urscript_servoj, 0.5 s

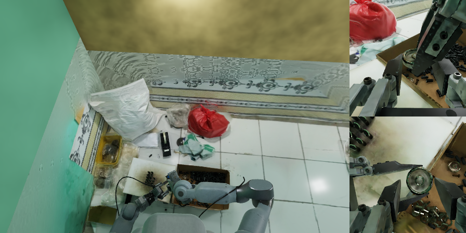R joints -9 62 -67 108 108 -25 62, 364 34 193, 32 20 -93, 52 -86 0, 45. L joints 84 -70 -17 -86 -7 -20 35, 366 37 186, 63 -75 -19, -77 -64 0, 35. Camera 53 -2 1568, 49 3 -87, 5 -100 0
servoj([-0.1546, 1.0762, -1.1757, 1.8838, 1.8894, -0.4447, 1.0881]) # right
rq_move(143) # right
servoj([1.4650, -1.2197, -0.2990, -1.5093, -0.1259, -0.3519, 0.6051]) # left
rq_move(167) # left

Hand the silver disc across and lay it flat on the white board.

servoj([-0.0903, 1.0307, -1.2080, 1.9509, 1.9460, -0.4029, 1.1176]) # right
rq_move(139) # right
servoj([1.4718, -1.2023, -0.3274, -1.4986, -0.1461, -0.3545, 0.6023]) # left
rq_move(255) # left
